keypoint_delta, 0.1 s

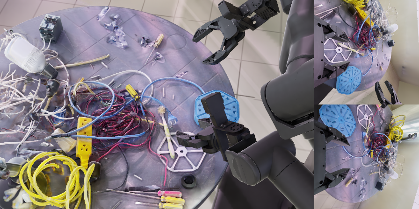R 134 1063 996, -72 69 -11, -32 -18 93, 83. L 95 1070 704, -44 65 63, 84 4 54, 71. Camera 1192, 0 80 59, 100 0 0

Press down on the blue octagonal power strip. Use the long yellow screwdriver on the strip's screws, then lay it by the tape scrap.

R480493501515507501500503480 L512500522513502497517504516
